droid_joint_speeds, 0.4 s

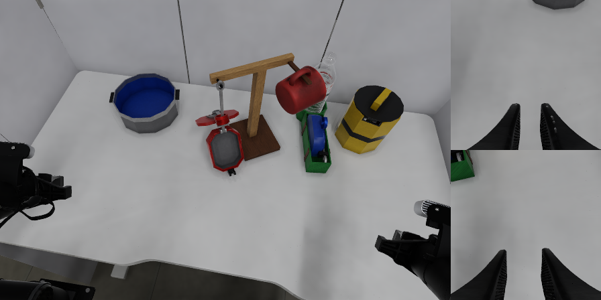R joints -11 44 -29 -3 43 4, 208 -339 204, 61 -10 -79, -15 -99 0, 25. L joints 4 42 -29 2 42 -2, 206 333 202, 60 8 -79, 12 -99 0, 15. Camera 20 -46 716, 52 9 -85, 17 -98 0

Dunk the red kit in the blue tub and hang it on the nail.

done
